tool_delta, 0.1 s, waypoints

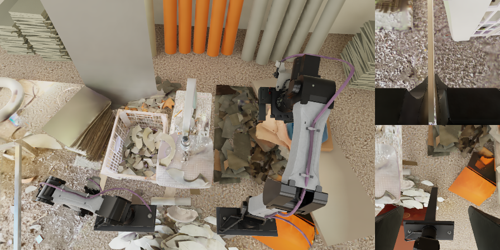R 289 622 389, -1 90 43, 100 2 -2, 87. L -490 1276 328, 2 53 85, 98 16 -12, 4. Camera 1436, 1 86 50, 100 -1 0

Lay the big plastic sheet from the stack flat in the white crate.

R500500500 L559468471499477495496
